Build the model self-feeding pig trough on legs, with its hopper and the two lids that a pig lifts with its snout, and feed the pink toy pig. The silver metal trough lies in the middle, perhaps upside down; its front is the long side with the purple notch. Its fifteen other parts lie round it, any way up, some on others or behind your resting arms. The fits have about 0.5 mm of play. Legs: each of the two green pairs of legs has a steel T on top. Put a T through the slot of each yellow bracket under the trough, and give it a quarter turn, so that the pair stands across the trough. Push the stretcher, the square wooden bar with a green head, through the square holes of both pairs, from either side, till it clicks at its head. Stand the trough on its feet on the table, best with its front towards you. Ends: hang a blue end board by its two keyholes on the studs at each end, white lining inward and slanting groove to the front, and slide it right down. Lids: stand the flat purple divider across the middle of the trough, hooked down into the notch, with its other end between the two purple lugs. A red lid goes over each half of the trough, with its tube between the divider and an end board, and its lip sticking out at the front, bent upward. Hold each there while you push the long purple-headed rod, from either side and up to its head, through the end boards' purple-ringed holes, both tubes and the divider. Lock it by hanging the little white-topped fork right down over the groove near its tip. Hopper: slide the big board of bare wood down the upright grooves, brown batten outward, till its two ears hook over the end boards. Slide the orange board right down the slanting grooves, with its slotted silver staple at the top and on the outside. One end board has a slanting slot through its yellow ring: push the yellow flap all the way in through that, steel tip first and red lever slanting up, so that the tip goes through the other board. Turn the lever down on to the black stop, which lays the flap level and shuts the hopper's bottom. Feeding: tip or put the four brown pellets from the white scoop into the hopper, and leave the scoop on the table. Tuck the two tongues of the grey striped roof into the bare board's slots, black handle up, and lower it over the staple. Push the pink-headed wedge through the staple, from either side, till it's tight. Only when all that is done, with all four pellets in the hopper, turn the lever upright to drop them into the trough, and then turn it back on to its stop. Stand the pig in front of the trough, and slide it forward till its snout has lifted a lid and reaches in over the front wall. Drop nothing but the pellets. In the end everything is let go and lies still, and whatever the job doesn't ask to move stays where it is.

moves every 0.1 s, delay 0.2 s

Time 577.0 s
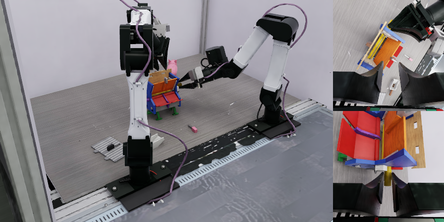C530 R512661579405530489469421553016 L497637567544579543586476455035

R509508493471498482490
R510507493471498482490
R510507493471498483490
R510506493471499483490
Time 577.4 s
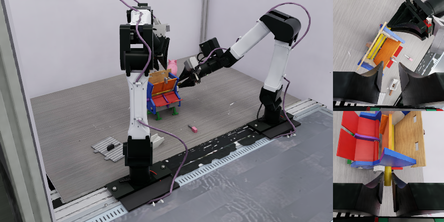C530 R511660580410539480459440569016 L497637567544579543586476455035

R511505492471499483490
R511504492471499483490
R511503492471499483490
R511502492471499483490
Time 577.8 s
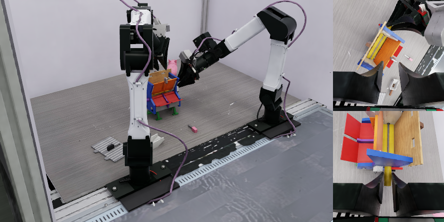C530 R511660580416545471453463580016 L497637567544579543586476455035

R506501496475500485490
R502500500479500487490
R502500499485500491490
R505500499490501494490
